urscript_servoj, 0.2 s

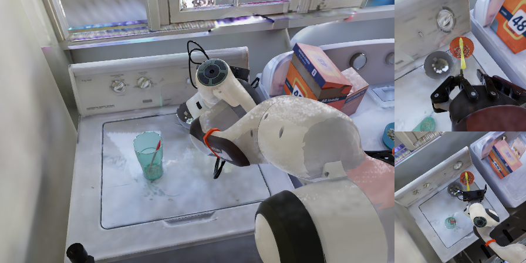R joints 8 12 -5 -113 -29 149 -126, 708 1 126, 47 -25 -85, -50 -86 -3, 46. Camera 24 214 804, 67 -12 -73, -18 -98 0
servoj([0.1363, 0.2101, -0.0918, -1.9677, -0.5065, 2.6033, -2.1934])
rq_move(122)

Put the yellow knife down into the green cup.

servoj([0.1351, 0.2638, -0.0846, -1.9266, -0.5098, 2.6131, -2.2216])
rq_move(120)
